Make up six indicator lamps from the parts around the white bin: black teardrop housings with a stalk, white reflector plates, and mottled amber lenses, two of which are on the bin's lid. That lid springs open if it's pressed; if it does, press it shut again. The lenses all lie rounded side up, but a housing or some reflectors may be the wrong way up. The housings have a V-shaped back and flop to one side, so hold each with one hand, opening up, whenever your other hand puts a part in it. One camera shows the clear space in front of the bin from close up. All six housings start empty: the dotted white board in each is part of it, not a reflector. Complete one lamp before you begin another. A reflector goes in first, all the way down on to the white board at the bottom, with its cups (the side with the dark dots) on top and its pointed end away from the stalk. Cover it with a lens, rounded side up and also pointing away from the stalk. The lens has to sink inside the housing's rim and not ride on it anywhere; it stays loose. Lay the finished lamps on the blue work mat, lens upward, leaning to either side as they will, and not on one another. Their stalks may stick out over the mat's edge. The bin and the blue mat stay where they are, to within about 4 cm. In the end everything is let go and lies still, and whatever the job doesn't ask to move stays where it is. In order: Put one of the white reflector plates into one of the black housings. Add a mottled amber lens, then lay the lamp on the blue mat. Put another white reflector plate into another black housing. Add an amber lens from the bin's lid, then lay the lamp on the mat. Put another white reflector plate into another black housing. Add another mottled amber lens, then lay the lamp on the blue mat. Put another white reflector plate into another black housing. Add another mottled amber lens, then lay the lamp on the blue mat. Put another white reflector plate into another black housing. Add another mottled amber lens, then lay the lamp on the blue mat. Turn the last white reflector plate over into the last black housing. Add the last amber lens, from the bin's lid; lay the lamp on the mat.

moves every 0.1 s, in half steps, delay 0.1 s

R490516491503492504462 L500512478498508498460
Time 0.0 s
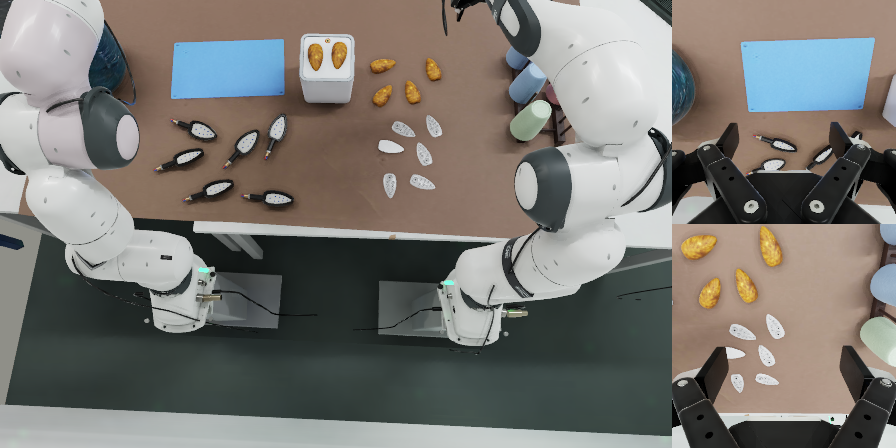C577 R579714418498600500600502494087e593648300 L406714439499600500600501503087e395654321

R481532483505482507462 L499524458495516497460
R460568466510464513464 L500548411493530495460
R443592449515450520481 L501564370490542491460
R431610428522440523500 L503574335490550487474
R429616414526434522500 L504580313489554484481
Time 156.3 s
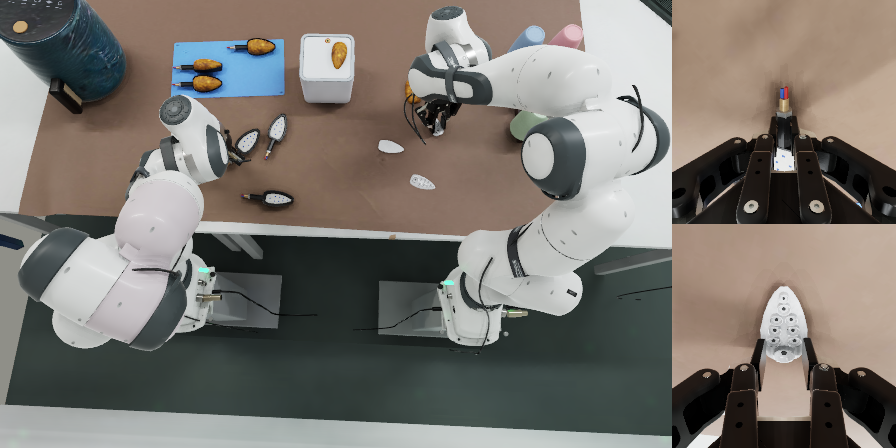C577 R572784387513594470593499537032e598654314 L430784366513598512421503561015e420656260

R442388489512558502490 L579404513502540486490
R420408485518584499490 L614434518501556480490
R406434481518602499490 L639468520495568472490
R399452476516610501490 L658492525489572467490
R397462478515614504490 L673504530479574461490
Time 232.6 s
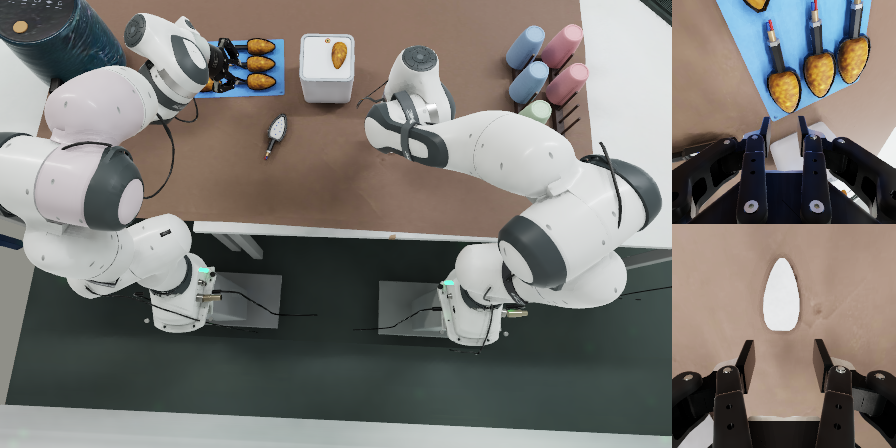C577 R532773375494600499484498401049e584646283 L437762416541587528517462591030e402648298

R511530504503506504500 L596434446522582474500
R507518507 L599430451527582469500
R507512507 L602428455531580465500
R507508507 L602426455534578460500
R507506507 L602424457536576458500
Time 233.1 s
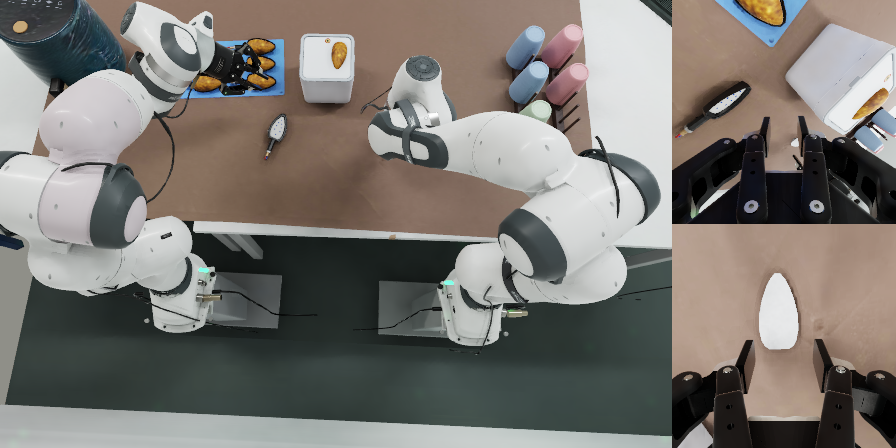C577 R534779374493600500481498402049e584647286 L455750402564577507557447563030e404647291

R507504507 L600424457539572455500
R507504503 L601424459541570451500
R504504501 L601424461544566446500
L601426463544564444500
L599438472540554445500
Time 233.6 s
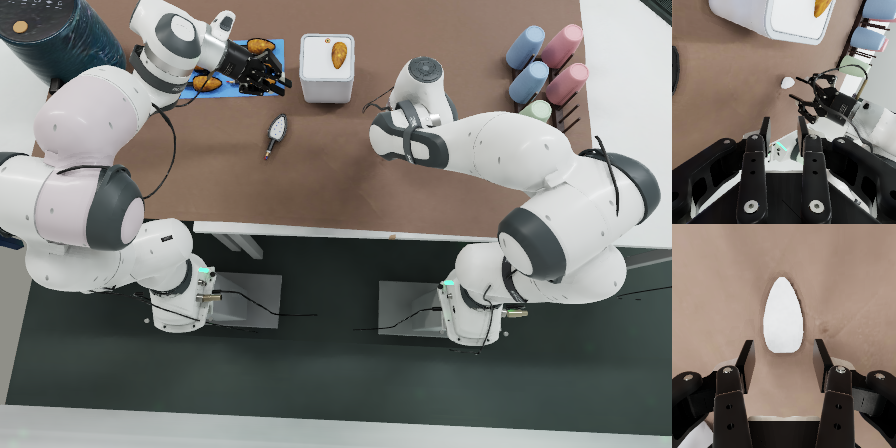C577 R535779375493600501479500402049e584647286 L472737389579560488561423519030e403647291

L598448478536546447500
L584472494524530460500
L572490504515516469500
L555500515508508476500
L544502519505502481500
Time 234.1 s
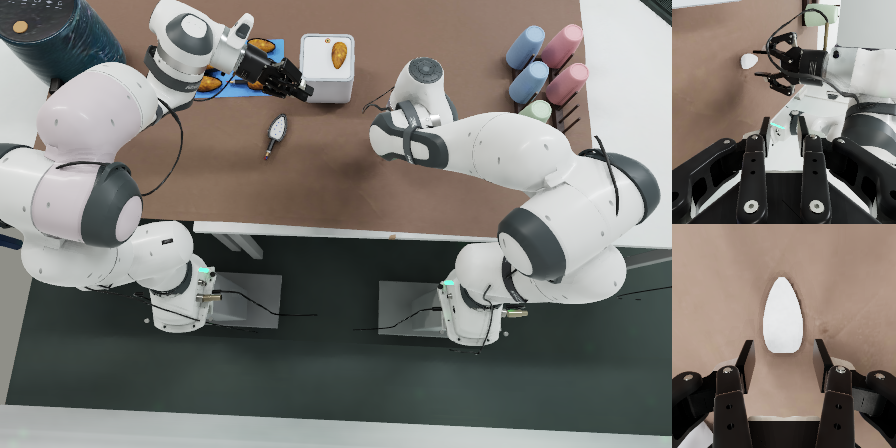C577 R535779375493600501480500402049e584647286 L485730381585547476547412492030e403647293

L532502525504500485500
L527500528504498485500
L523498531504498487500
L523498531504498487500
L523498531504498487500
L523500531504498487500
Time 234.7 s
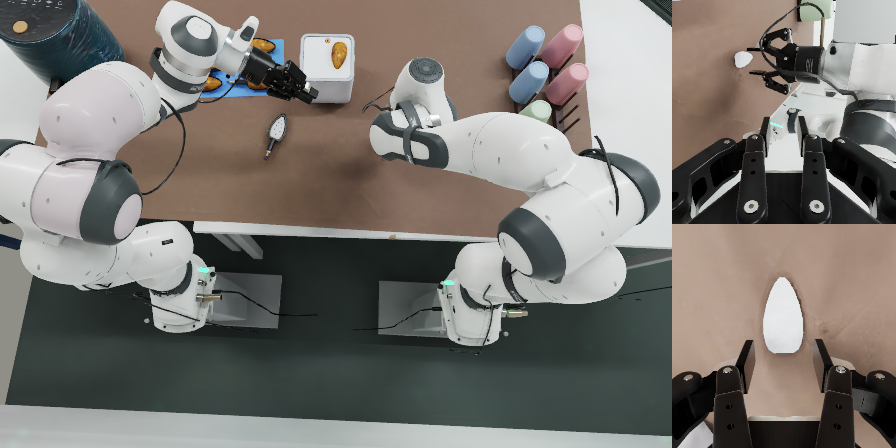C577 R535779375493600501480500402049e584647286 L488730380586545475545411491030e403648294

L519502527504498489500
L511504520501498492500
L504504513
L499500506
hold
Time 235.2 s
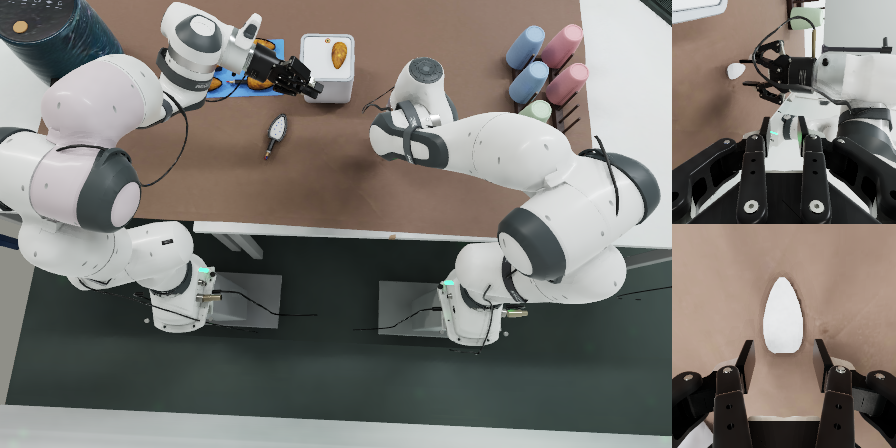C577 R535779375493600501480500402049e584647286 L491731384588541476540409491030e402648299

L497496496
L497496494
L497498494
L497498494
L495498495
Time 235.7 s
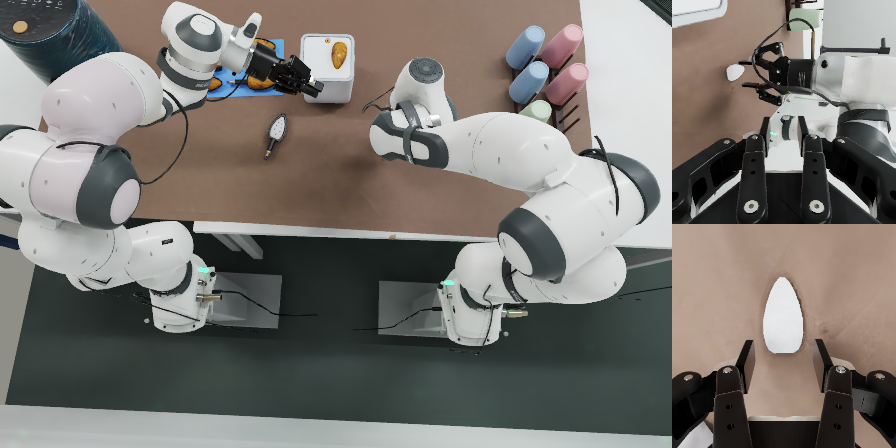C577 R535779375493600501480500402049e584647286 L491731385588540476539408491030e401648300

L497498494
L497498494
L497498494
L497500494
L497500494
L497502494
L497504494
L497502496
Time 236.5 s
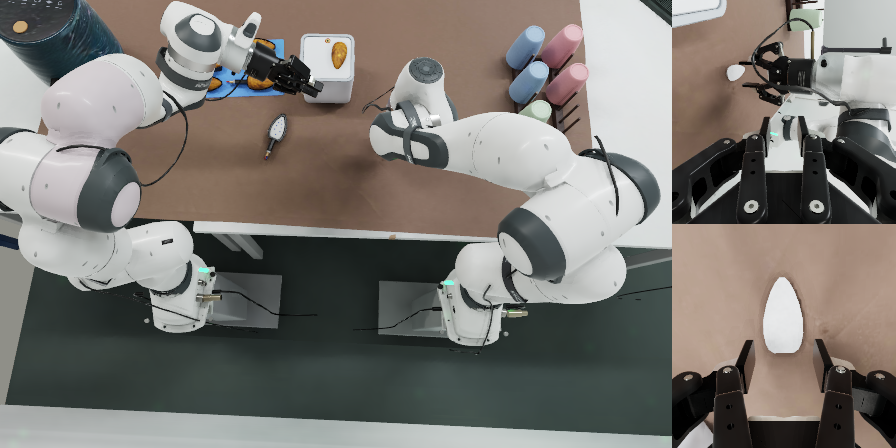C577 R535779375493600501480500402049e584647286 L490730384588541477540409490030e402648298

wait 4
R500512500
R500526500
R500536500
R500546500
R500546498
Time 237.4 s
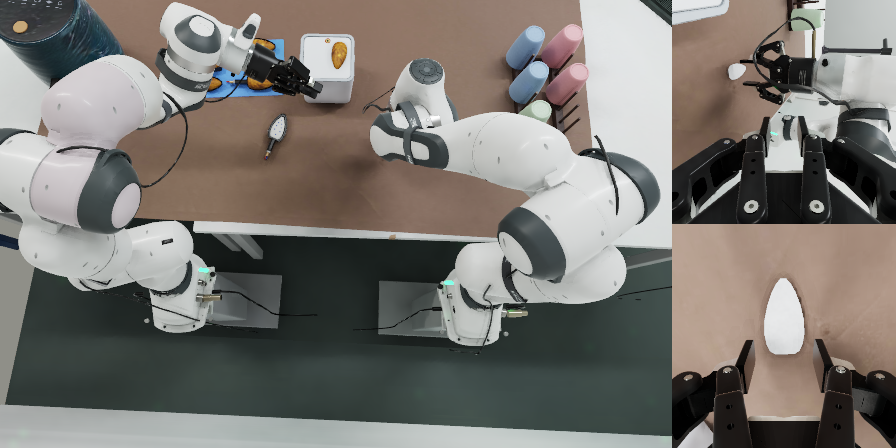C577 R536780375492600502480500402049e584647286 L490731384588541477540409491030e402648298

R498542498
R498536500
R498530500
R498526500
R498524500
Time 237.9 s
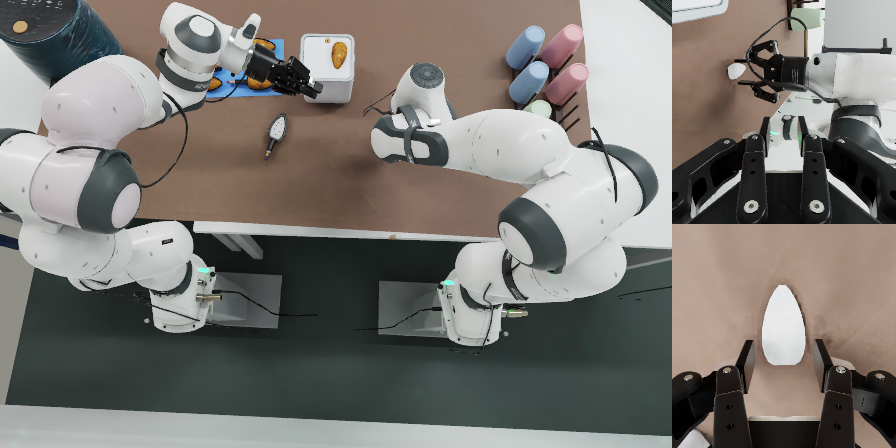C577 R536784375491600501479499402049e584647290 L490731384588541477540409491030e402648298

R498524500
R498522500
R498522498
R498522498
R498522498
R496520499
R496514499
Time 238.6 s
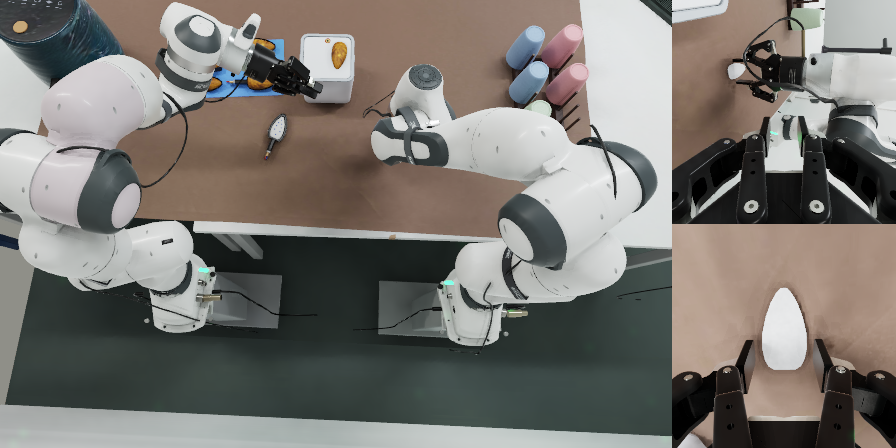C577 R536785375492600502480500402049e584647291 L490731384588541477540409491030e402648298

R498506500
hold
R500496502
R498494502
R498494502
R498494502
R500494502
R500496502
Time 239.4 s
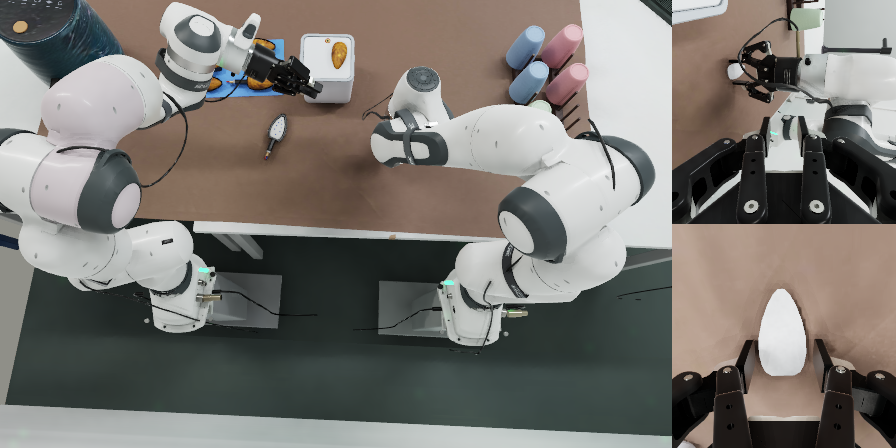C577 R535787375492600501480500402049e585648293 L490730384588541477540409491030e402648298

hold
hold
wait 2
R502498498500500498460
R502498498500500498460
R502498498500500498460
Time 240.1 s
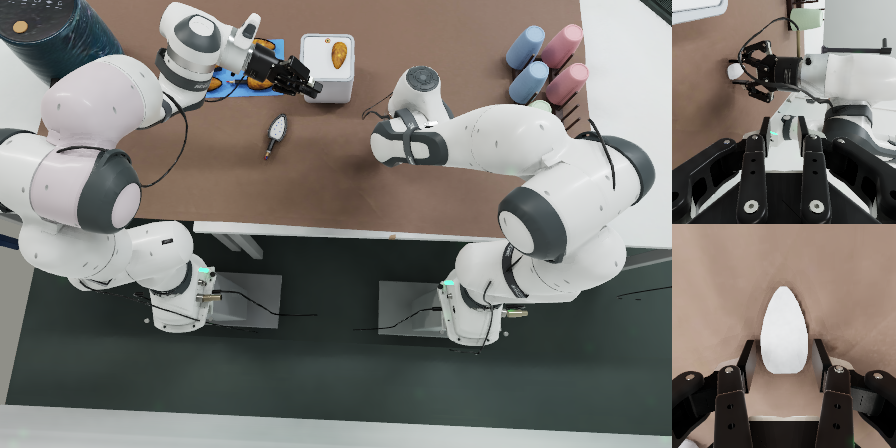C577 R535787375493600502480500402040e584648293 L490730384588541477540409491030e402648298

R502498498500500500468
R502498498500500500468
R502498498500500500468
hold
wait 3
R500474498
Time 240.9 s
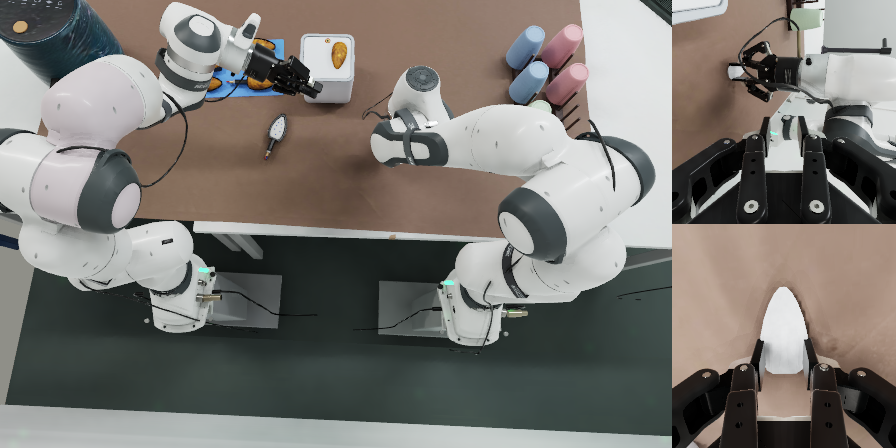C577 R535787375493600502480500402032e584647292 L490730384588541477540409491030e402648298

R500448498
R484402501501500504490
R468364505504500510490
R433350511508500521490
R403350514511500529490
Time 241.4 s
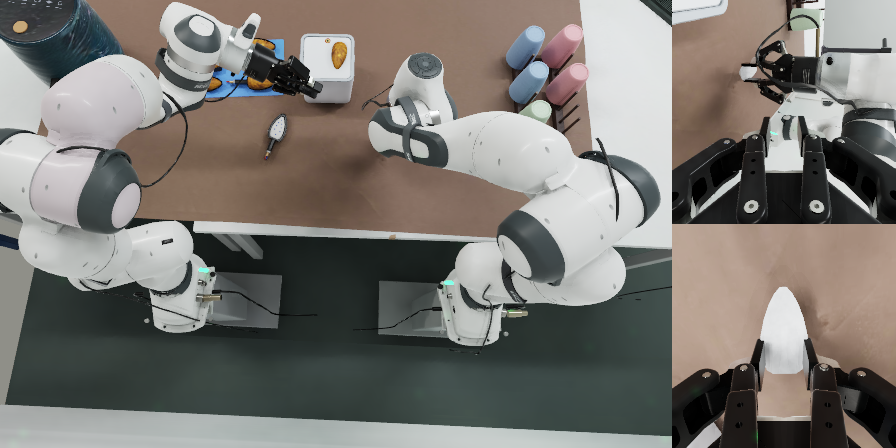C577 R534774376492600501478499403032e583647284 L490730384588541477540409491030e402648298

R381360515510500537490
R373370517508502539490
R378382520506502539490
R384390523506502539490
R410416521503500532490
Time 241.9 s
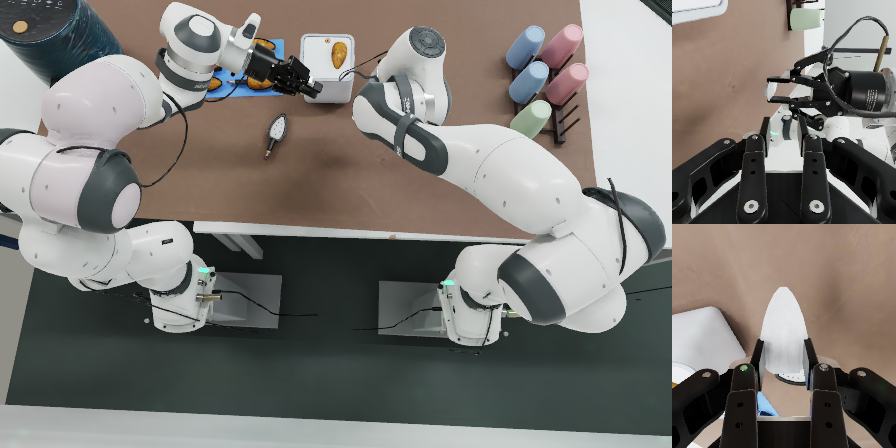C577 R513748379473596509474502403032e582647271 L490730384588541477540409491030e402648298

R432436517502500526490
R456460513501498518490
R469476511500498514490
R481488507500498510490
R487494506497498509490
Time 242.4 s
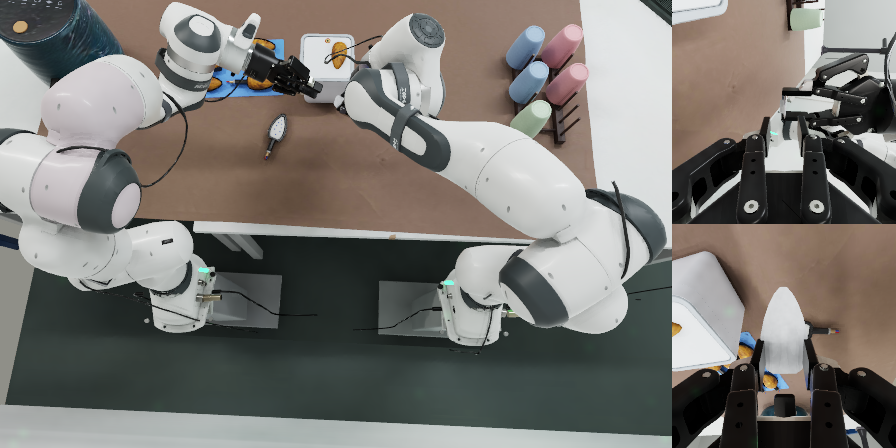C577 R503738380463592512473502404032e583647271 L490730384588541477540409491030e402648298

R489496506497498509490
R489496506497498509490
R489498506497498509490
R491498506499498506490
R493502505
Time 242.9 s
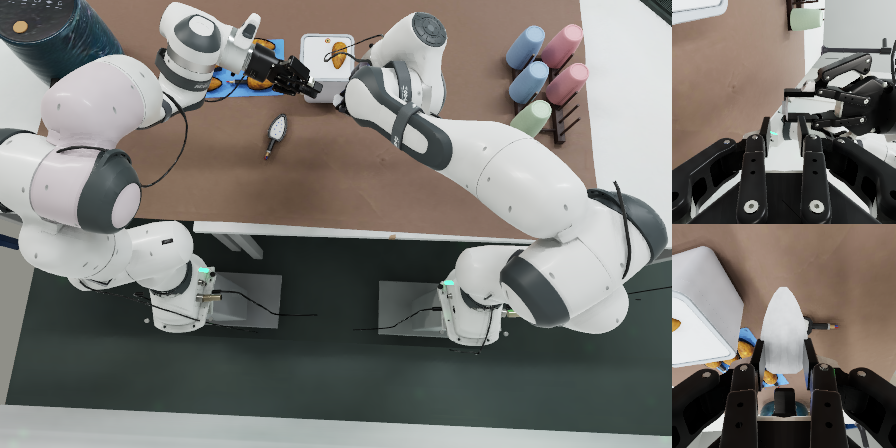C577 R502737381461591512473501404032e583647271 L490730384588541477540409491030e402648298

R493504505
R493506505
R495504505
R497502505
R499500504
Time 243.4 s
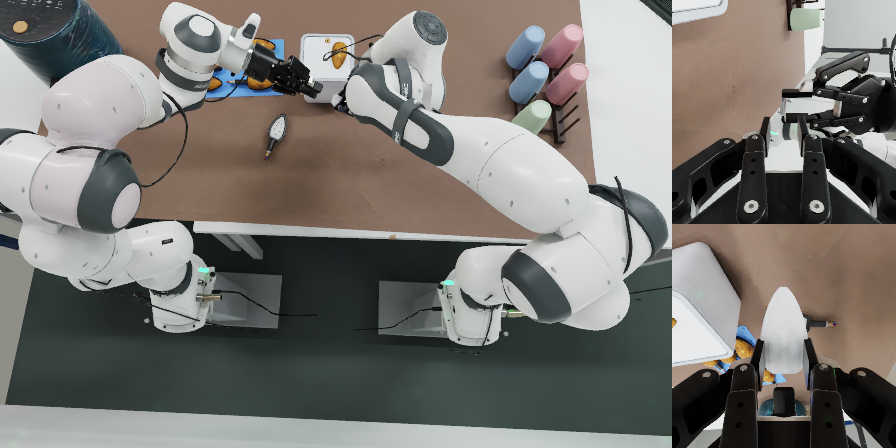C577 R501737381460591510474499403032e584646272 L490730384588541477540409491030e402648298

hold
hold
hold
hold
hold
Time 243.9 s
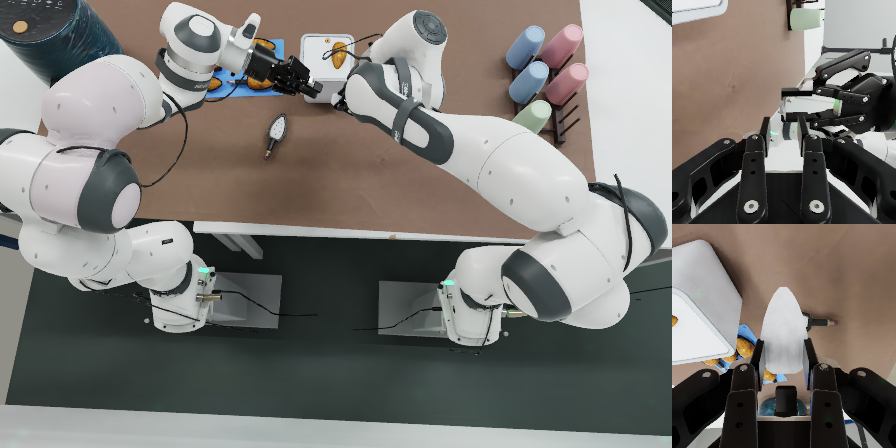C577 R501737381459591511474500403032e584646273 L490730384588541477540409491030e402648298

L524512496
L547522490
L561530488
L569536491
L556532497
L541526503
L524518510
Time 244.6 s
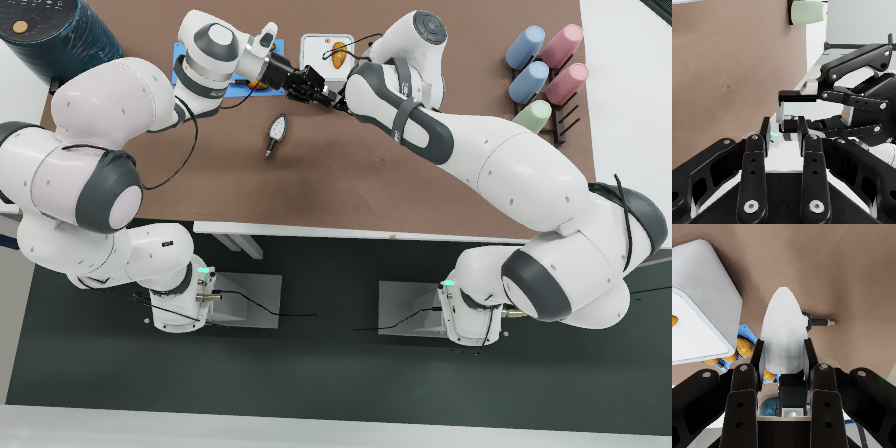C577 R501737381459591511474500403032e584646273 L498734380587542475541409490030e403648300

L516510514
L514508514
L514506512
L514506512
L514506512
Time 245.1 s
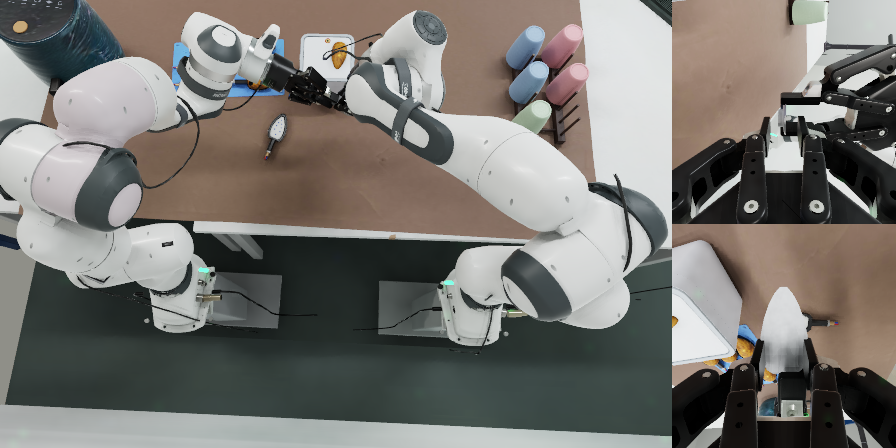C577 R501737381459591511474500403032e584646273 L500735380588542475541409491030e402649301

L512506510504498497470
L507504507502500498470
L503504506502502498471
L501500504502502498488
L500498500502502500493
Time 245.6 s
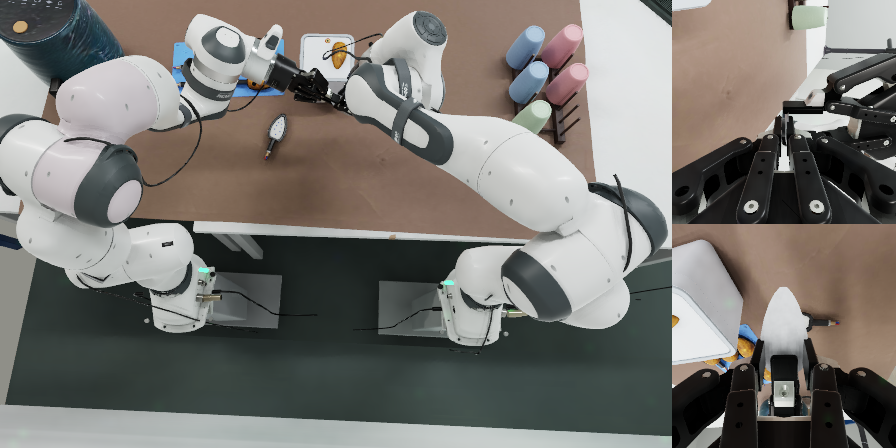C577 R501737382459591511474500404032e584646273 L501736381588541477540409491007e402649302

R501498496 L498496500502500500493
R501498496 L498496500502500500492
R501498496
R501498496
R501498496
R499500496
R499500496498500500526
R499500496498498500526
R499500496498498500526
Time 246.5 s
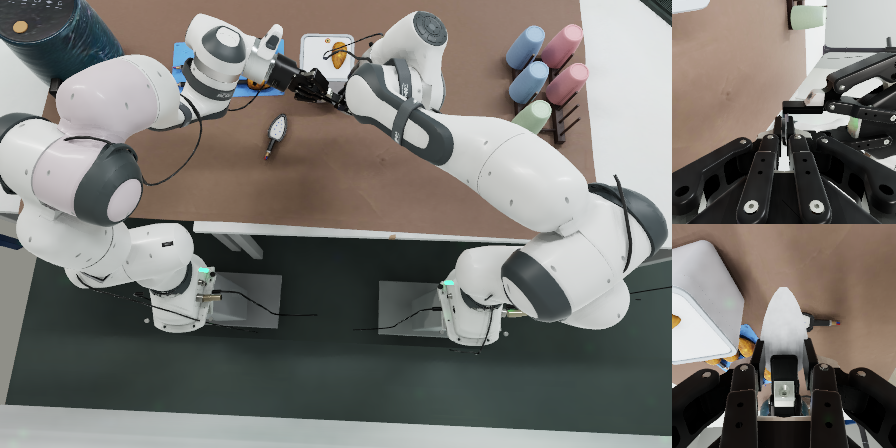C577 R501737382460591511474500404036e584646272 L502736382588541477540409490007e402649303

R500498500500500500517
R501498504500500500505 L497502494
R501498506 L499504494
R501500506 L499504492
R501500506 L497504494
R501500506 L497504494
R501500506 L497504494
R501500506 L497502496
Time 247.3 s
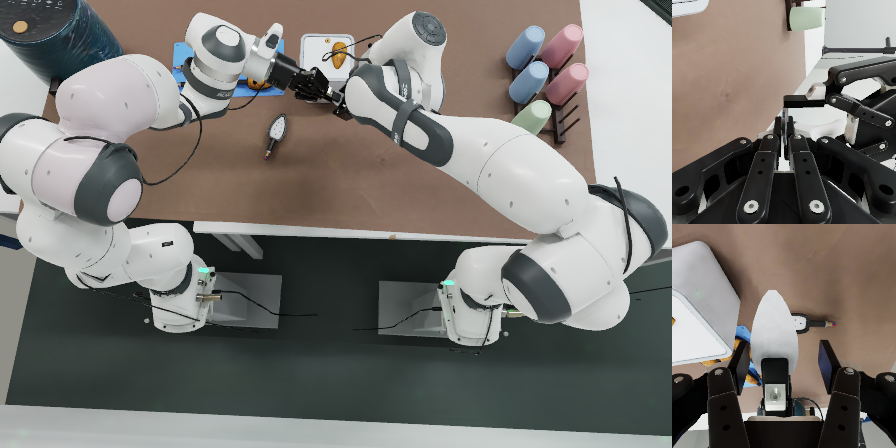C577 R501737381460591511474500403058e583646272 L502735382588541477539409489007e402649303

R501500506 L497500496
R501500506 L498500498483494505492
R501500504 L498498498467486509492
L498498498436472519492
L500498498413460524492
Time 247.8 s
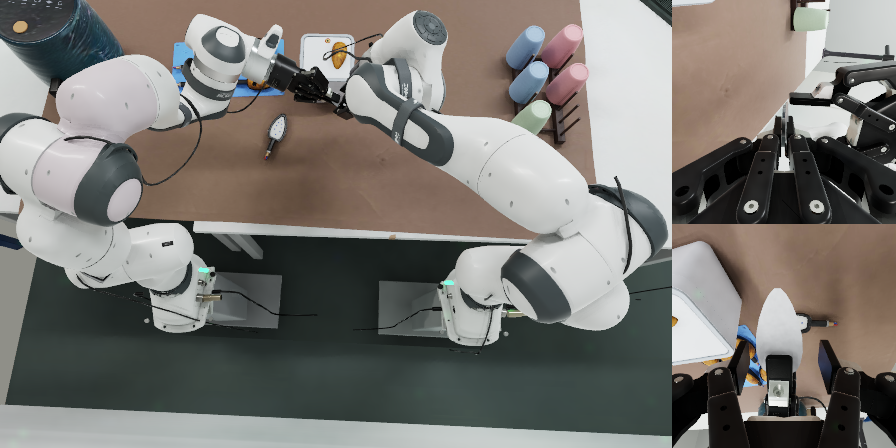C577 R501737381460591511474500403058e583646272 L501736382588541477541409497007e402649303

L500498498393452530493
L500498498384448531493
R498502502503500508500 L500498498380446534493
R498502502505500515500 L498498498378444534492
R496502501508500523500 L498498498378444534492
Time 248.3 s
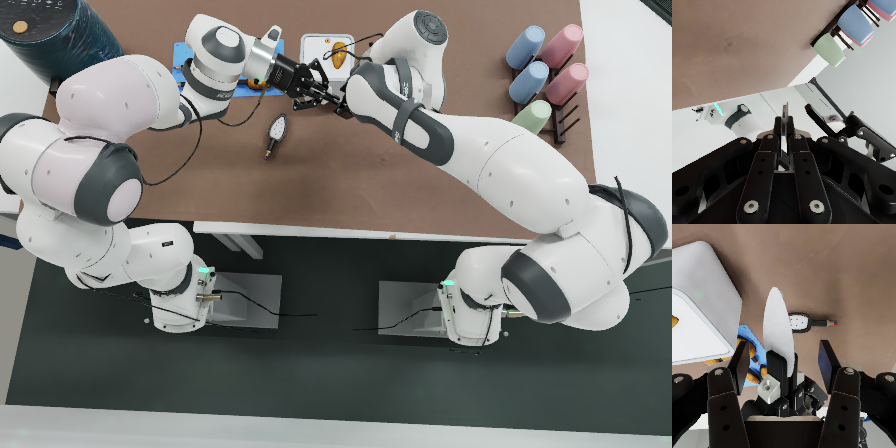C577 R501737381460591511474500403058e583646272 L502736382588541476546438564007e402649303

R498506500510500525500 L498498498378444534493
R499508494510502527500 L498498498376444535492
R500508490512502526500 L498498498376442536492
R502506489512502526500 L498498498376444536493
R504506489512504524500 L498498498376444536492
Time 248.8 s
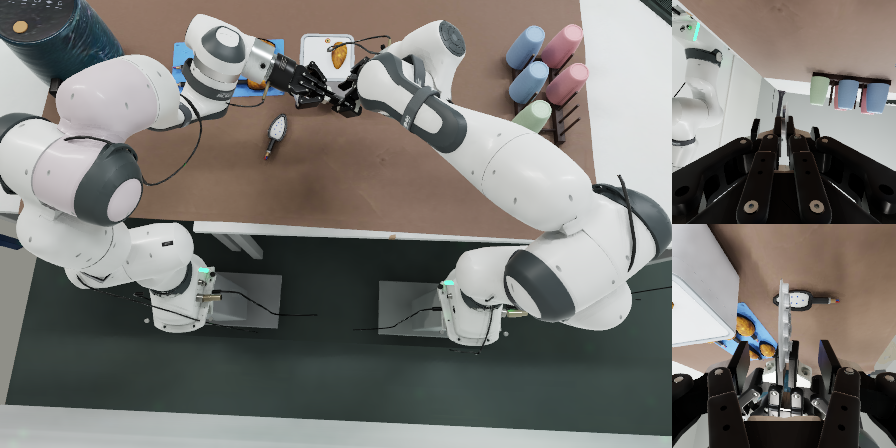C577 R500736383444581513475498403058e585646272 L502736382588540475516525596007e402649303

R506504489512504522500 L498500498378444536493
R508502487511504520500 L498500498378444536492
R508502487510504514500 L498500498386448535493
R510502486508504509500 L498500498394452532493
R510502486507504505500 L496500499419464525492
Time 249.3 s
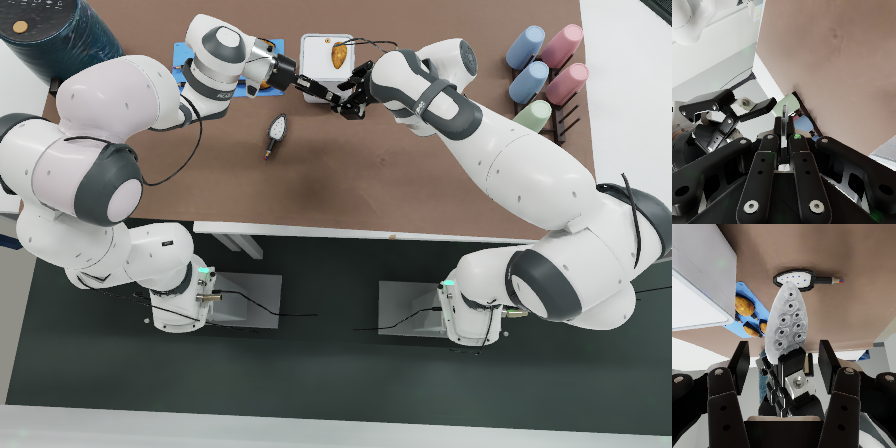C577 R499737383433572516475499403058e587646272 L502736382589539475476585547007e402649303

R510500484504504501500 L496500501440474520493
R510502484504504501500 L496500499464484514493
R510502484 L496500499477490510493
R508500487 L498500498487494506493
R508500489 L498500498493498505493
